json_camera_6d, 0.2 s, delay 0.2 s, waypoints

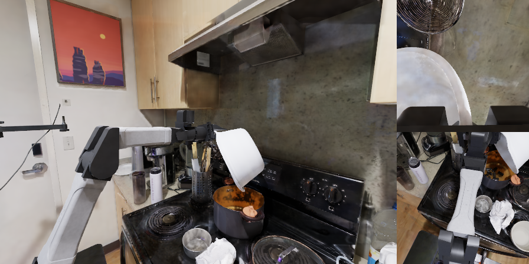R 117 -2 709, 81 -2 58, -8 -99 7, 12. Camera 530, -1 -99 -14
{"arm": {"position": [0.117, -0.002, 0.709], "rotation": [-0.578, 0.108, 0.809, -0.082, -0.994, 0.074], "gripper": 0.012}}

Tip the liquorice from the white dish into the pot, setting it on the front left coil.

{"arm": {"position": [0.112, -0.001, 0.712], "rotation": [-0.553, 0.178, 0.814, -0.121, -0.984, 0.133], "gripper": 0.000}}
